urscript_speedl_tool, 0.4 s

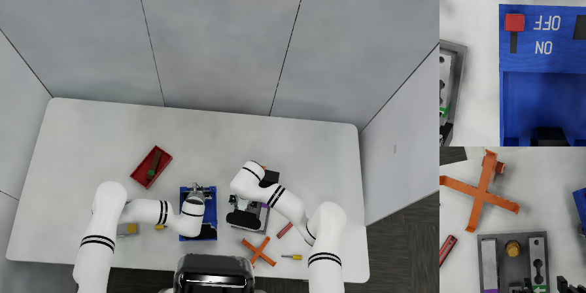R 78 1241 286, 0 100 1, -97 0 23, 37. L -70 1259 337, -1 90 43, -100 0 -3, 33. Camera 1323, 0 93 37, 100 0 0

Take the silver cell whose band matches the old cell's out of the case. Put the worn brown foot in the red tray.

speedl(in_tool([-0.001, 0.001, -0.003, 0.00, 0.00, 0.00]), a=5) # right
rq_move(98) # right
speedl(in_tool([0.023, -0.001, 0.047, 0.01, 0.00, 0.00]), a=5) # left
rq_move(67) # left
